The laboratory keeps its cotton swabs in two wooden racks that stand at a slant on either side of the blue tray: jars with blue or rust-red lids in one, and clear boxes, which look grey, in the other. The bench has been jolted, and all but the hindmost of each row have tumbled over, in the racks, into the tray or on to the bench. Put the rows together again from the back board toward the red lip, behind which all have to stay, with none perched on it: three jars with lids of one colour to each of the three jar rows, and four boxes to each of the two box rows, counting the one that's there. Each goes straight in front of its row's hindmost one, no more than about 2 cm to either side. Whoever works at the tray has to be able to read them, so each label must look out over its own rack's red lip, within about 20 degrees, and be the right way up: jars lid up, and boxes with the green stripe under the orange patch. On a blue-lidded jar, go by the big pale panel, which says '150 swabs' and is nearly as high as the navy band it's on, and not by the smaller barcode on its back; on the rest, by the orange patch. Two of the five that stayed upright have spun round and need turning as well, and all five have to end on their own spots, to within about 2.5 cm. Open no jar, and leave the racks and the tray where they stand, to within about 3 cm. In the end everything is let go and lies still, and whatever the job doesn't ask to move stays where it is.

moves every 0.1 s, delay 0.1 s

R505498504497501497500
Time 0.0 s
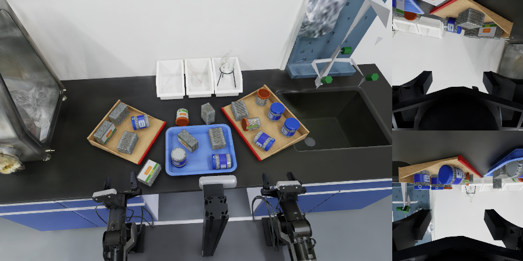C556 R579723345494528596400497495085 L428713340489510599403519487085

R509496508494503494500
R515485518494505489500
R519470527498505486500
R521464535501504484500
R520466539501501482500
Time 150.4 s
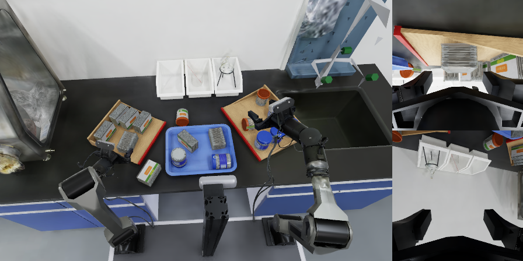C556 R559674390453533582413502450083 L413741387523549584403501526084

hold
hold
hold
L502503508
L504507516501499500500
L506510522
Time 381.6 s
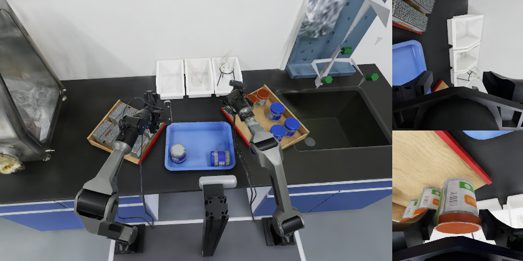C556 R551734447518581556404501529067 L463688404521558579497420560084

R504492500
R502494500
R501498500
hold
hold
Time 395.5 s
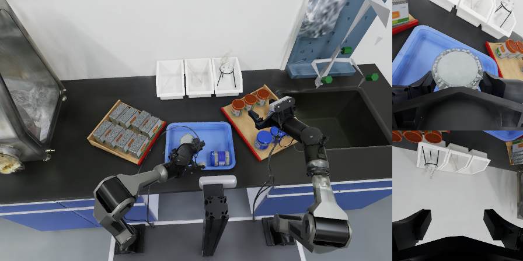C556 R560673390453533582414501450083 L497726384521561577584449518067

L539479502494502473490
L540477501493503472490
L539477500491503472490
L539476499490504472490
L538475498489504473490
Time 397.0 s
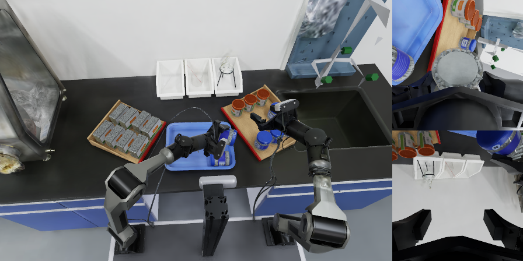C556 R561678387448537577414478453083 L534711384576545546521415549067

R496513482484500521500 L527456489480509474490
R495511481484499521500 L525453489480509474490
R494510481485499521500 L523451490479510474490
R493507481485499521500 L521449492479510475490
R492506481486499521500 L519447494478511475490
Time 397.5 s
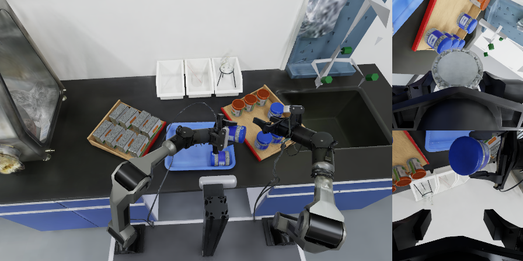C556 R563682381442540571422449464083 L542704383589536529508426567067

R492504482487498519500 L515450500478511476490
R492503484489498517500 L512453504479511477490
R492502488493498513500 L507457502484508481490
R492501492496498509500 L504461501488505484490
R492500494498498506500 L503462500492504485490
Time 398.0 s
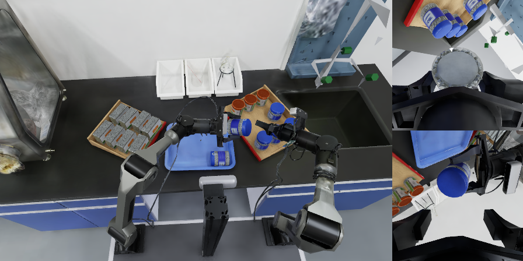C556 R563683377437540566430433473083 L545702388595529515505442581067

R492499495499497505500 L503462501493504485490
R492500495499497505500 L503462501494503485490
R493500496499497505500 L502461500494503485490
R494500497499498504500 L502459499495503485490
R496500498 L502458499495503485490
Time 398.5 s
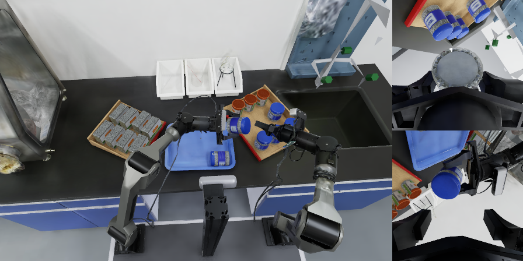C556 R562683376435539565433431473083 L545705392595528512505446584067

R498500499 L502458498495502485490
L502457496496502485490
L503455493497502486490
L503453492498502486490
L503452492498502485490
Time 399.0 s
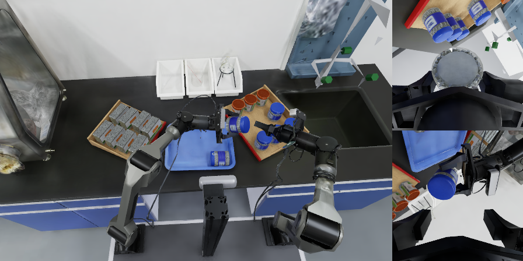C556 R561683376433538564434430473083 L545706394595528511505449586067

L503453491498502485490
L503453491498502486490
L502456493498501487490
L501463496498500488490
L501474499497499491490
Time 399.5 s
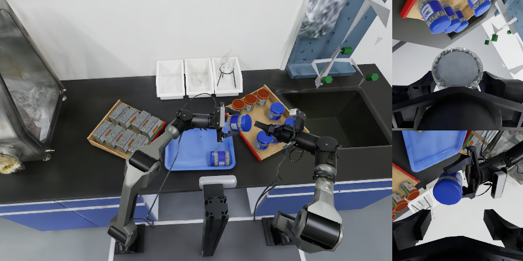C556 R561683376433538564434430473083 L546698391597521509504448585067

L501486502497499494490
L500494503498499497490
L500498502
hold
hold
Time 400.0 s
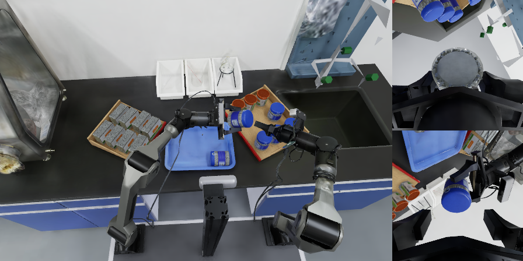C556 R561683376433538564434430473083 L546694392598516509500449586067

hold
hold
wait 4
R497500501497501503500 L497498496504500498490
R494499502493501506500 L493494493509499496490
R490498503489502509500 L488490490515497495490
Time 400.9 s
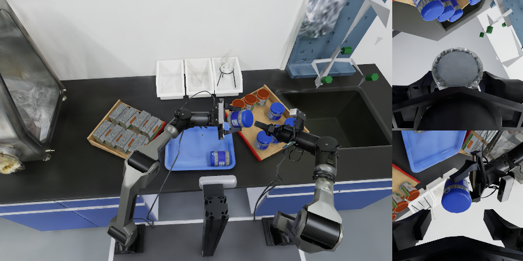C556 R560683375433538564436427475083 L546695391598514510499448586067

R489497505486503511500 L484484488519496493490
R488497506484504512500 L482480490522494493490
R488497507482504512500 L480481492523492494490
R487497508482505512500 L479484494524491495490
R487497508482506512500 L478486495524490496490
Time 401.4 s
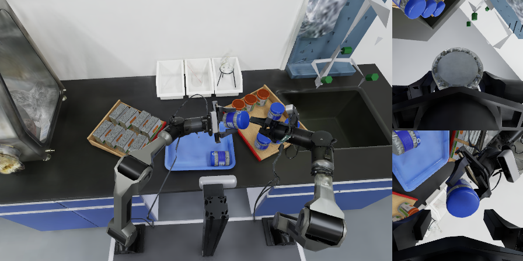C556 R553681376427540556450413497083 L539687387598502520488427567067

R487496508482506511500 L478488496523489497490
R487495508482506511500 L478489496523489498490
R487495509481507510500 L477491495523489500490
R486496509481507510500 L477491495522488501490
R486495509482508510500 L477493496522488502490
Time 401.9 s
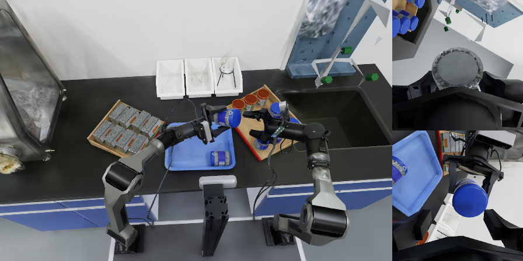C556 R546679377423542549465409523083 L530682386594493534478411541067

R485494509482508510500 L477494496522488502490
R485493509482509509500 L477495496521488503490
R485493509483509509500 L476496495521487504490
R484493508483509508500 L476496495520487506490
R484492508483509508500 L476497495520487507490
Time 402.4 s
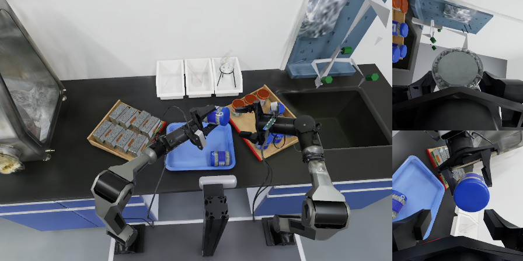C556 R537678377420544541481417553083 L519678386585486551478403511067

R483491508483509508500 L477498495519487508490
R483490508483510508500 L478499494519488508490
R483490508483510508500 L481500494517490508490
R483489508484510507500 L485500494515492507490
R490491508491508504500 L492501494511496505490
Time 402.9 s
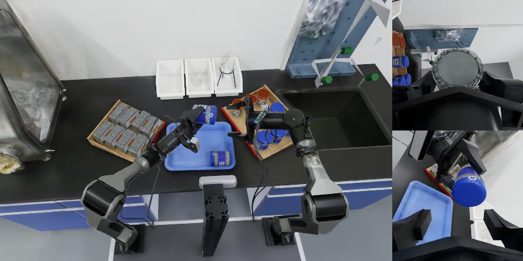C556 R528676377418546534496436577083 L508676385574483565489402486067

R492491508493508503500 L499502494507500504490
R493491508495508503500 L504503494505503502490
R493490508495507503500 L507503493504504502490
R495491508497507502500 L507503493504504502490
R497491507498506501500 L507503493504504502490
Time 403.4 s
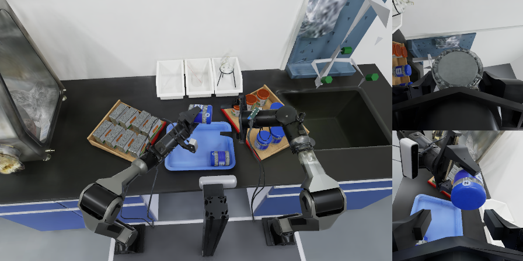C556 R522675377417547530505452588083 L505675386571482568493402482067

R497491507499506501500 L507502493504504501490
R496490507499506501500 L507502494503504501490
R496490507499506501500 L505502497502503501490
R500491508501506500500 L503503499
R503492508504505499500 L501503501
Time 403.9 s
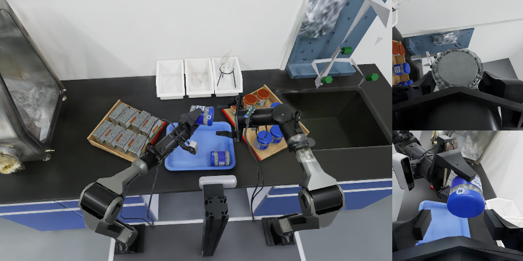C556 R519674377417548528508461592083 L507675384574481565494403478067

R504492508506504499500 L500501501
R504492509506504499500
R504492508506504499500
R504492508506504499500
R504493506505503499500
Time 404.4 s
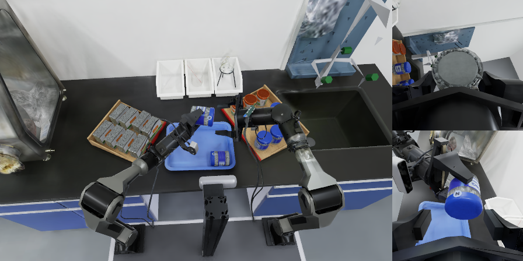C556 R519674378417548529510461591083 L507676384574481564494403478067

R503494503504502499500
R502495501503501499500
R501496500
R500498499
hold
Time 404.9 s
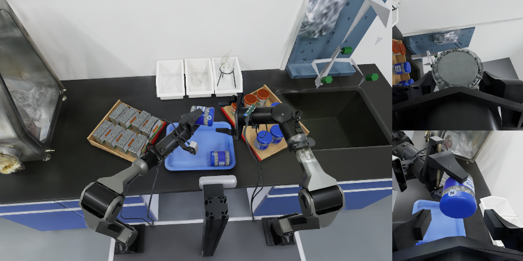C556 R520672379418547533512457590083 L507676384574481565494403479067

hold
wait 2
R495503503498500500500
R490505506496501501500
R485508510496501501500
R483512512496502501500
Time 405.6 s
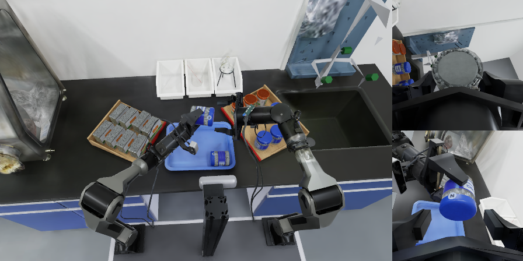C556 R517672380418547533511458590083 L507676384574481565494403479067

R488510510497501501500
R490509508
R491508507
R491506507
R491506506
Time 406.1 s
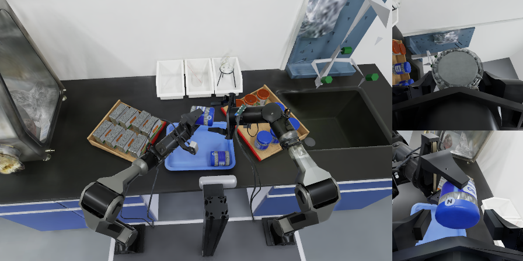C556 R513676382418548532512459590083 L507676384574481565494403479067

R492505505
R492504505
R493504505
R493503505
R495502504
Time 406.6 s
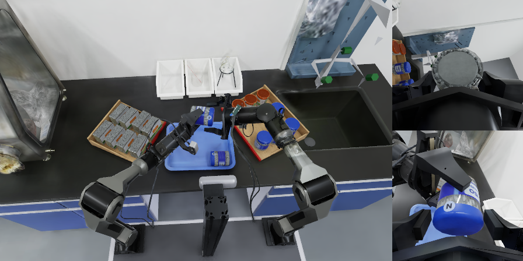C556 R509678384418548532512460591083 L507676384574481565494403479067

R497500503
R499500502
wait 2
R499500501
R499500501500501500469
R499499501500501500469
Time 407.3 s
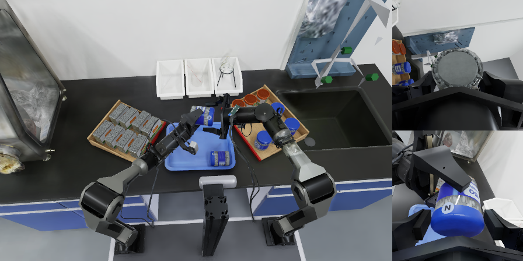C556 R509679384418548532512460591071 L507676384574481565494403479067

R499499500499501500483
R500499500500500500484
R500499500500500500484
R500499500500500500484
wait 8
L500500500500500500519
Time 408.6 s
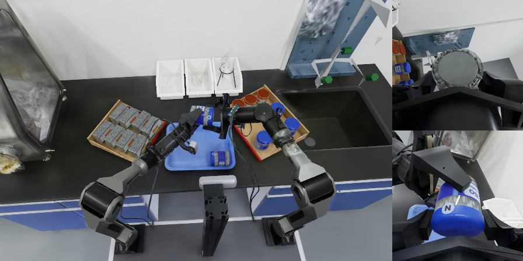C556 R508678384419548532512459591070 L507676384574481565494403479067

L500501500500500500519
L500501500500500500513
hold
hold
hold
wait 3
